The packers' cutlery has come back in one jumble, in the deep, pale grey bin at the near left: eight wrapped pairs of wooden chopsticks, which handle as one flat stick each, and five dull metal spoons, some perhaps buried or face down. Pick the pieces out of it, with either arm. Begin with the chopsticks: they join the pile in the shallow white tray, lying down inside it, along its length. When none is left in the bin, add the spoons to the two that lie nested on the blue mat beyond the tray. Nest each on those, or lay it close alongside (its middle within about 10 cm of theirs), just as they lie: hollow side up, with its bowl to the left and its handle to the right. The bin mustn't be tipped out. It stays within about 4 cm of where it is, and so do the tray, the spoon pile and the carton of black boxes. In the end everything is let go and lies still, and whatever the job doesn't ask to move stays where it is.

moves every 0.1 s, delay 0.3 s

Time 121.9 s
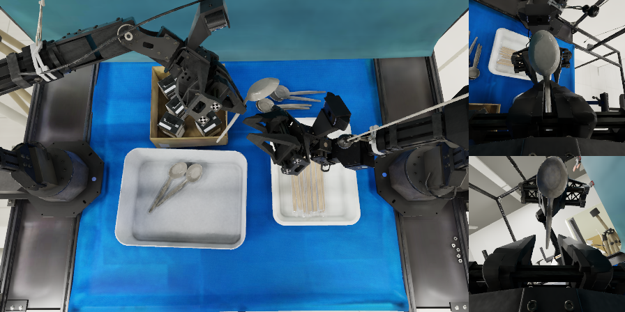C574 R502635302415448508482543589035 L502626306577559475509451413007

R486496502
R492500501
R496503500500500499465
R497503500500500499465
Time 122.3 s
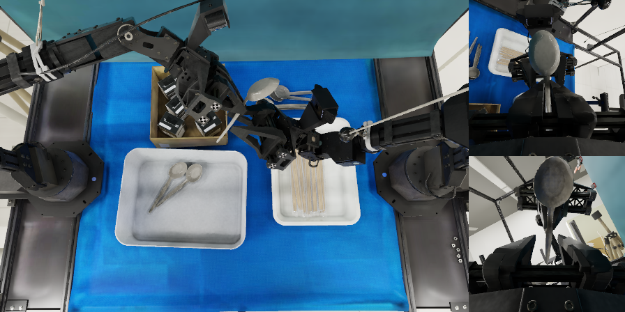C574 R496630304416447508482543589035 L502626306577559475509451413007

R498503500500500499479
R498503498500499499495
R498503499500499499495
R498502498501499500495
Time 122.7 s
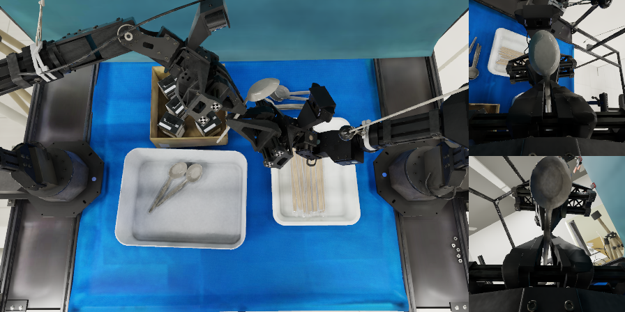C574 R495629304416447508482543589007 L502626306577559475509451413007

R498502498
R498502498
R499502499
hold
